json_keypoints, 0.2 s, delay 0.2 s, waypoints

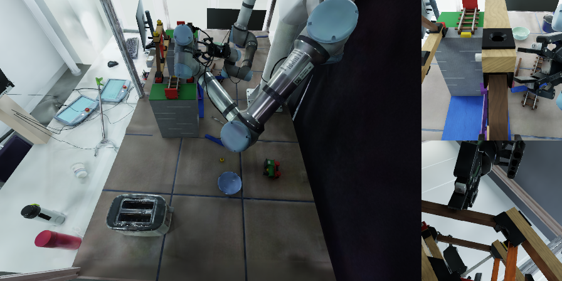R 503 17 432, 83 41 39, -9 -59 81, 48. L 541 153 446, 5 -70 -71, -100 -7 -1, 34. Camera 384 1118 1019, 2 -57 -82, -100 -5 1
{"right": {"points": [404.1, -31.7, 385.7, 506.4, 37.0, 404.7, 500.5, -2.8, 459.3]}, "left": {"points": [535.0, 236.7, 531.3, 514.6, 151.2, 445.3, 568.0, 154.8, 445.8]}}

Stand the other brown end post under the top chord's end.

{"right": {"points": [403.8, -32.1, 386.0, 506.0, 36.7, 405.2, 500.0, -3.2, 459.9]}, "left": {"points": [534.7, 253.3, 549.1, 514.3, 168.2, 462.7, 568.0, 171.9, 463.2]}}
